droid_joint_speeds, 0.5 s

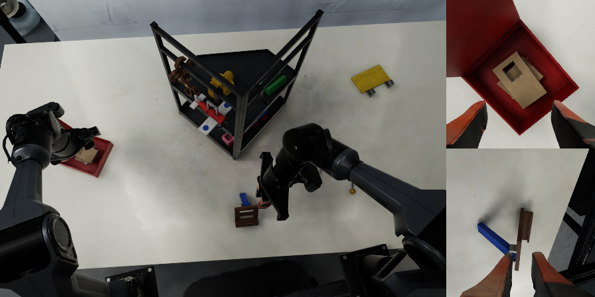R joints 30 103 -65 28 67 110, 187 -40 120, -30 28 -91, -95 -8 29, 21. L joints 12 104 -71 8 54 -12, 359 424 91, 15 10 -98, 41 -91 -3, 61. Camera 73 59 874, 31 -2 -95, -8 -100 -1

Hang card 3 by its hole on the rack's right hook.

[-0.10, -0.39, 0.13, 0.07, -0.12, -0.58, 0.79, -0.38, -0.10, 0.31, 0.60, -0.17, -1.42, 0.38]
